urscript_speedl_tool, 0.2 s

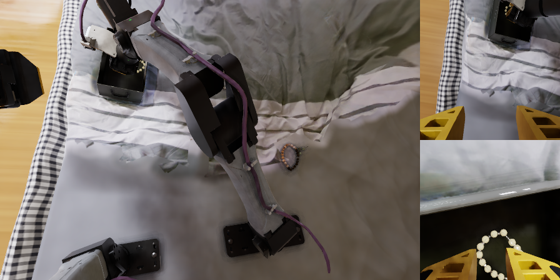R -213 530 420, -48 81 32, 22 -25 94, 19. L -250 273 171, -6 87 49, 99 -1 14, 39. Camera 591, 8 94 33, 100 -8 0

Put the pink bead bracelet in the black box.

speedl(in_tool([0.024, 0.021, -0.127, -0.02, -0.04, 0.06]), a=5) # right
rq_move(206) # right
speedl(in_tool([0.000, 0.000, 0.000, 0.00, 0.00, 0.00]), a=5) # left
rq_move(152) # left
